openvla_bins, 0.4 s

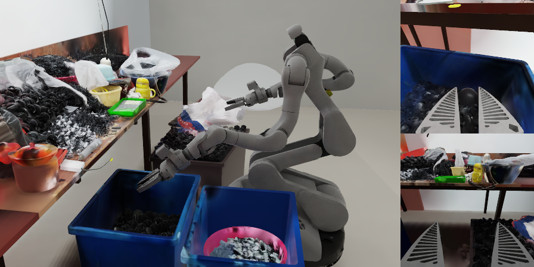R 160 -163 2315, -93 27 25, 14 -35 93, 119. L -257 230 1704, -82 57 11, -11 -34 93, 43. Base. Camera 651, 0 -94 -34

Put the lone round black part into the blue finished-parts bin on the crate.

128 128 128 128 128 128 252 127 134 125 128 127 127 79 128 128 128
